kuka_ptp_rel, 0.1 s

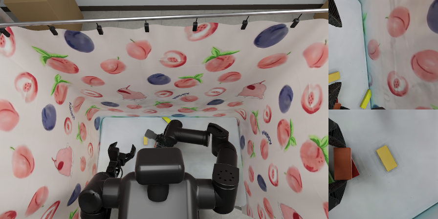R joints -49 -18 92 -89 -70 56 -24, 286 36 53, 10 24 -96, 90 -43 -1, 60. L joints 58 8 5 -143 5 26 -5, 269 225 222, 80 -12 -59, -15 -99 1, 95. Camera 37 -31 1448, 34 2 -94, 0 -100 -2

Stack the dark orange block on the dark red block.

R: PTP_REL {A1 -1.93, A2 0.55, A3 2.57, A4 0.12, A5 2.92, A6 -0.63, A7 4.32}
R: GRIP(19.0)
